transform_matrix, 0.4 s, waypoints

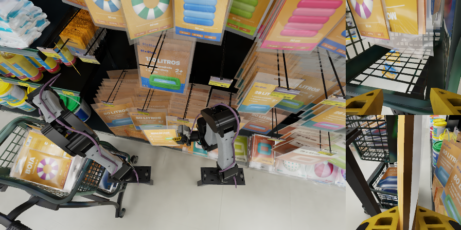R 194 11 855, -1 97 -25, 100 -1 -5, 12. L 159 499 988, -42 9 -90, 86 -28 -43, 46. Camera -78 4 1736, 42 2 -91, 2 -100 -1
right matrix: 0.050 0.999 -0.006 0.194 0.248 -0.007 0.969 0.011 0.968 -0.050 -0.248 0.855; gripper: 0.012
left matrix: 0.294 0.860 -0.418 0.159 0.955 -0.281 0.094 0.499 -0.036 -0.427 -0.904 0.988; gripper: 0.046

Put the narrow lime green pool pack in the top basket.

right matrix: 0.050 0.999 -0.006 0.194 0.247 -0.006 0.969 0.011 0.968 -0.050 -0.247 0.855; gripper: 0.000
left matrix: 0.260 0.933 -0.247 0.203 0.926 -0.314 -0.210 0.394 -0.274 -0.174 -0.946 0.975; gripper: 0.051
